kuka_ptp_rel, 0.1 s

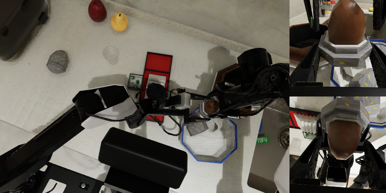R joints 21 117 -113 68 18 93, 362 -147 170, -13 39 -91, -96 -29 2, 59. L joints -44 146 -76 -80 -31 13, 363 -150 128, 26 -96 6, -96 -26 1, 64. Camera 156 0 781, 27 8 -96, 32 -95 1

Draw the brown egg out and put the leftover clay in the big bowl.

R: PTP_REL {A1 0.05, A2 -0.17, A3 0.45, A4 -0.38, A5 -0.03, A6 0.02}
R: GRIP(52.4)
L: GRIP(49.8)
